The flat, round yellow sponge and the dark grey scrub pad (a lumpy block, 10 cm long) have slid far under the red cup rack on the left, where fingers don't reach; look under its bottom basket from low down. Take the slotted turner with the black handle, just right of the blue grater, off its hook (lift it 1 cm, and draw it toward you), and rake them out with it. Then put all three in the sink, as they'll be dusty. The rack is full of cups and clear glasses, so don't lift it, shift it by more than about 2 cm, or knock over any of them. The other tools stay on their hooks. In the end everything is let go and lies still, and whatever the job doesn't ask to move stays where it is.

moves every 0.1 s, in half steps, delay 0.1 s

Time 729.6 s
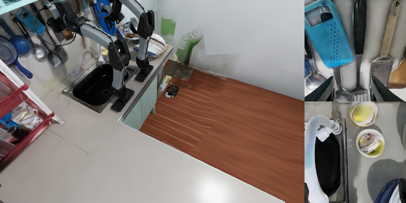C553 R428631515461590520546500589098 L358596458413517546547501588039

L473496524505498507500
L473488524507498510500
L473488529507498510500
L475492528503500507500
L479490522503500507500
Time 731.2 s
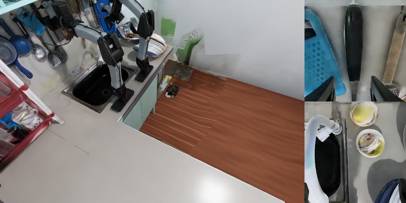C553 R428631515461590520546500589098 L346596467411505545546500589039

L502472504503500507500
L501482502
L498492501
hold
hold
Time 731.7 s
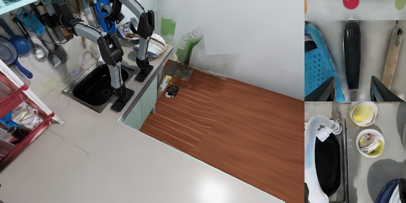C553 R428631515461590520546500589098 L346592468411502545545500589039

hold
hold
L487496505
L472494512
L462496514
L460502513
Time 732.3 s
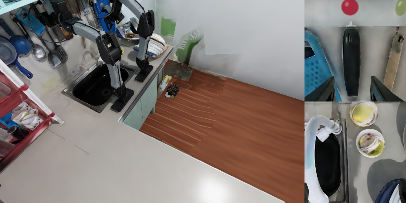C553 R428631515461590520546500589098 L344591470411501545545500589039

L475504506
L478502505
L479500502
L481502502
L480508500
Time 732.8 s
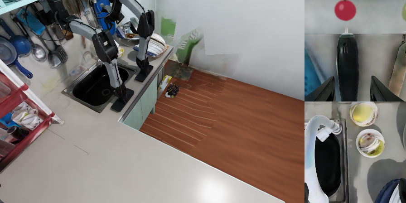C553 R428631515461590520546500589098 L339590473411500545545500589039

L480506500
L480504500
L480506500
L478508499
L481510497
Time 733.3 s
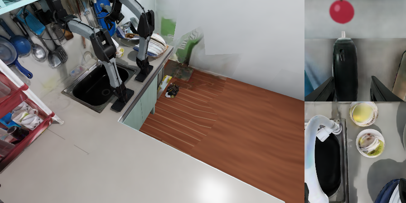C553 R428631515461590520546500589098 L336590475411500545545500589039

L486510493
L490508491
L492506491
L492506491
L492506492
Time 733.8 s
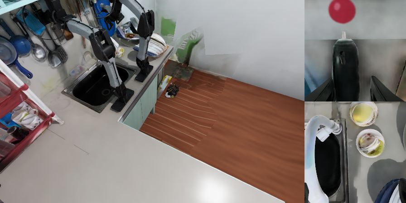C553 R428631515461590520546500589098 L335590475411501545545500589039

L497504497
hold
hold
hold
L500502500499500498461
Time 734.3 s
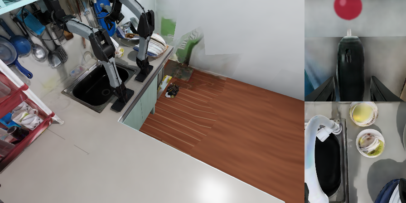C553 R428631515461590520546500589098 L334591474411501546546500589039

L500502500499500498461
L500500500500500500476
L500500500500500500476
L500500500500500500476
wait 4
L502492499
L504482498
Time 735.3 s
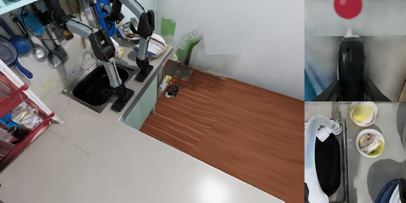C553 R428631515461590520546500589098 L334591474411502546546501589025

L504476498
L506470498
L506472498
L506476498
L504484498
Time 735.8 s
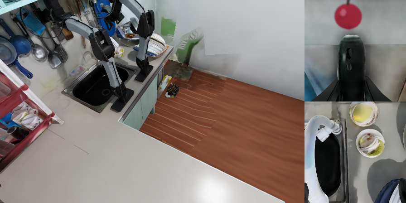C553 R428631515461590520546500589098 L335589474411504546546501589025

L504488498
L504488498
L504488498
L506488498
L504490498
L504492498
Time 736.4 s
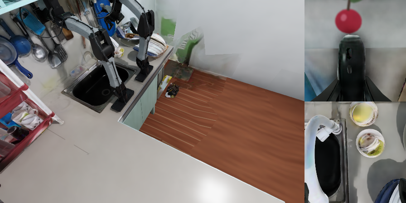C553 R428631515461590520546500589098 L335588474411503546546501589025

L504492498
L504496498
L504496498
L504496498
L504496498
L502496499
L502496499
L502496499
L502496499
L502496499
L502496499
L502496499
L502496499
L502496499
L502496499
L502496499
L508494494
L516494491
L525494487
L531498485
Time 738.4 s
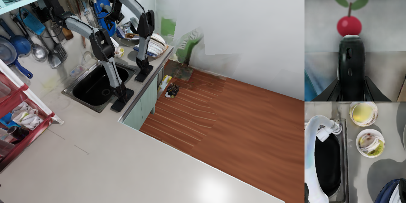C553 R428631515461590520546500589098 L336586473411501546546500589025

L537514480
L547514473
L556522457505492496490
L557530445512484493490
L556538437517476488490
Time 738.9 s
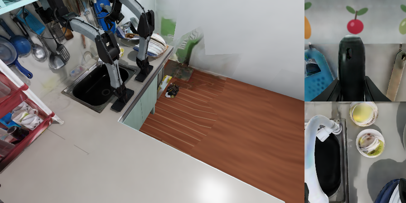C553 R428631515461590520546500589098 L344585467410500545545500590025

L533542455514480487490
L523550453515478485490
L520564446516478482490
L528566434520474481490
L520552450515480485490
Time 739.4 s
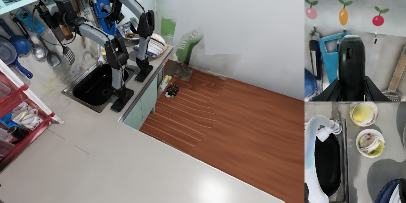C553 R428631515461590520546500589098 L354587455406499533533489594025

L511552443517478484490
L505562435516476480490
L505574424517474478490
L498560438514478483490
L497556436517478484490
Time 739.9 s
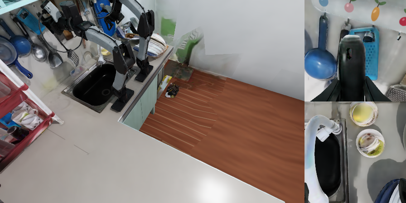C553 R428631515461590520546500589098 L360589444402501522521478595025

L492562430517478480490
L493568416519474479490
L492558440516480482490
L495558441517482484490
L495564432518480481490
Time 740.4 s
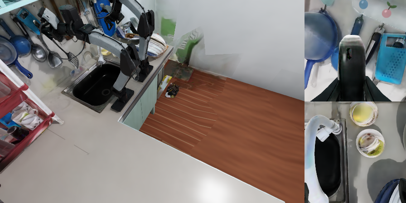C553 R428631515461590520546500589098 L362592428400504507505466594025

L497568421520476481490
L495558448517484484490
L501562452519486483490
L506570443520484481490
L513574429524480479490
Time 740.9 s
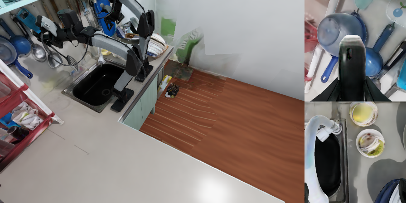C553 R428631515461590520546500589098 L364596413401509493490457589025

L506560452519486483490
L506562454520486485490
L510570446521484482490
L517576432524480481490
L509564455522486484490
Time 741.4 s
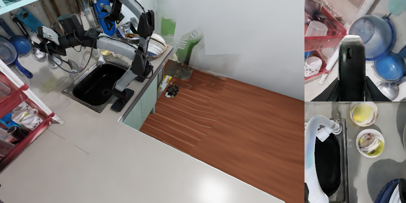C553 R428631515461590520546500589098 L370600399403516481475448582025

L510564457522488484490
L513572449523486482490
L523578436526480480490
L512566458522488484490
L511566459524488485490
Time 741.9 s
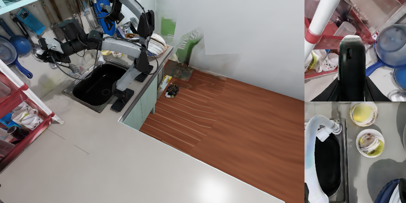C553 R428631515461590520546500589098 L377605386408524469461442571025

L516572450526486485490
L525578437529482481490
L513572460523490484490
L512570462524490485490
L517572454527488486490
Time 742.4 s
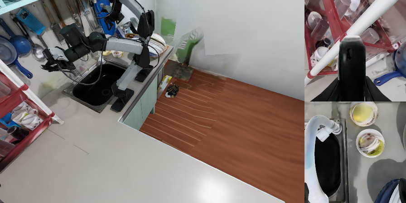C553 R428631515461590520546500589098 L384609375413531460450437560025

L528580438531482485490
L515572459527490486490
L515574463529492486490
L520578455531488485490
L528582438532482484490
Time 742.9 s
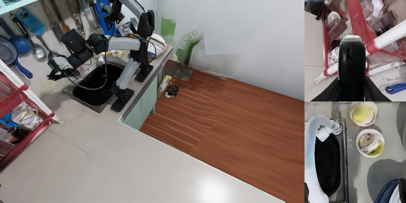C553 R428631515461590520546500589098 L391615365421539453441434546025

L516570456528490488490
L519568457528490488490
L526570454529488487490
L536574441531484487490
L521558458524490490490
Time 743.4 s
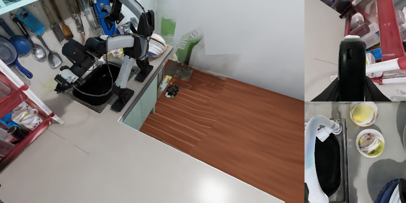C553 R428631515461590520546500589098 L399623354431550448431433527025

L524552459523492492490
L532550454523488492490
L543552443525484492490
L526542459519490494490
L527542460519490494490
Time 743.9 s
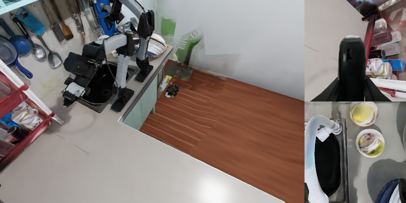C553 R428631515461590520546500589098 L407632343441561447424435509025

L533546455524486494490
L543550443525482492490
L530544457520488496490
L530546459520486496490
L535548455521484493490
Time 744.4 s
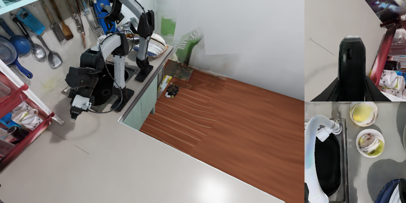C553 R428631515461590520546500589098 L415639334450570448421439493025

L543558443525478492490
L532552458521484493490
L534554457521482493490
L535554450523478492490
L543566438527474491490
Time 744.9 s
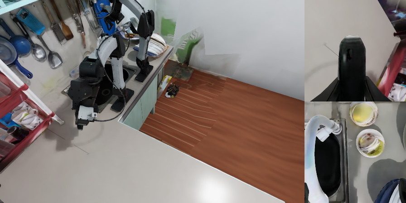C553 R428631515461590520546500589098 L421645324459577451420444480025

L533560455523478492490
L534562457523476492490
L532562452523474492490
L538574440525470492490
L532564458522476495490
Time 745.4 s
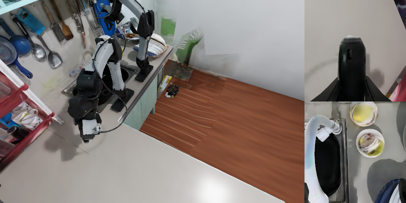C553 R428631515461590520546500589098 L427654314469584455420452464025

L530564459521474493490
L531564454521472493490
L533580445527470491490
L529572461524474494490
L526574465523474492490
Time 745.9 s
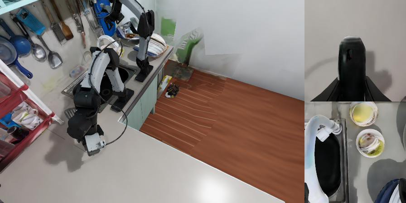C553 R428631515461590520546500589098 L431664304479590461424460449025

L520574461523472492490
L518588451527468491490
L514580472525474492490
L501580476525474492490
L489576470524472490490
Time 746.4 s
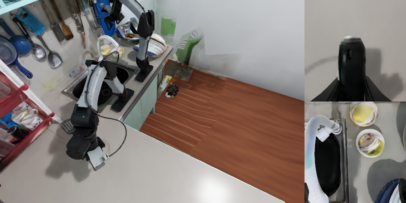C553 R428631515461590520546500589098 L434675294488594469430470435025

L479584461524470490490
L481580480525476492490
L480572489523476492490
L480558489518478492490
L477556486517480493490
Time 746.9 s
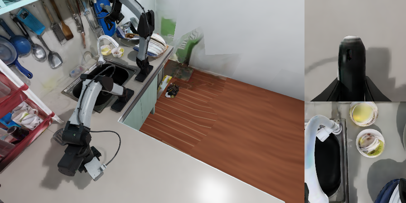C553 R428631515461590520546500589098 L431684287496597478438480424025

L478558494517484493490
L485556500517486493490
L488550503515488494490
L488546503513488495490
L489548505513490495490
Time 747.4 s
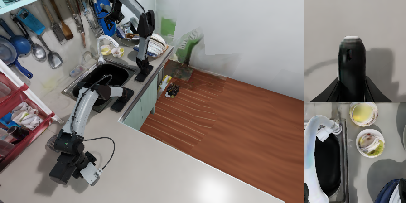C553 R428631515461590520546500589098 L427688283499598481443484419025

L487550505515490494490
L488552507515490494490
L491548508513492495490
L495542513514494496490
L497538514514496496490
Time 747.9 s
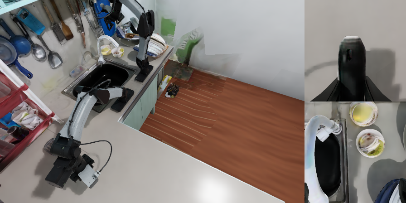C553 R428631515461590520546500589098 L425690282501599483446486417025

L497538512512496497490
L499540513511496495490
L498540516511496495490
L499536513511498495490
L499524513508498499490
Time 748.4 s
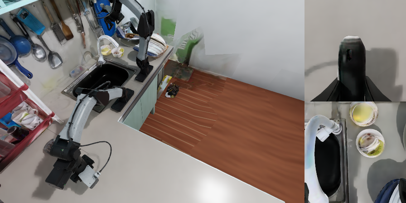C553 R428631515461590520546500589098 L425692282502599485447489416025

L501514508
L502504506
L502504506
L502504506
L502504506
L502502506
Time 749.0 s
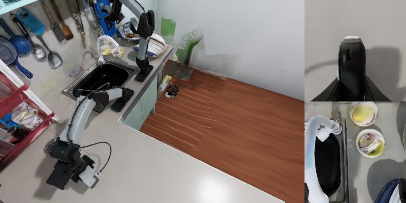C553 R428631515461590520546500589098 L424695283503599488448491415025

hold
hold
hold
L485498485491488504490
L468496470481476506490
L454494459473466509490
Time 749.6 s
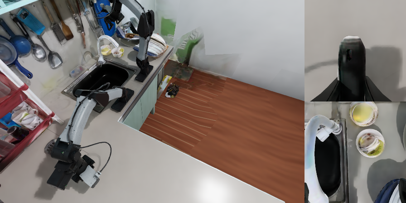C553 R428631515461590520546500589098 L424696282503599486450489414025

L447492462472460512490
L443492472474462511490
L440490482478464509490
L433486500483472505490
L425482512484478504490
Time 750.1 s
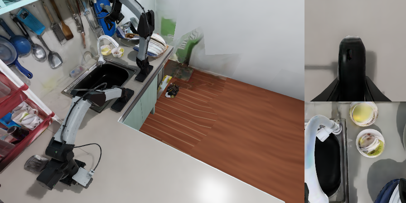C553 R428631515461590520546500589098 L412698276500596472469474409025

L441480514488486503490
L442476516489490500490
L442470516487492501490
L442470516487492501490
L433470522487494501490
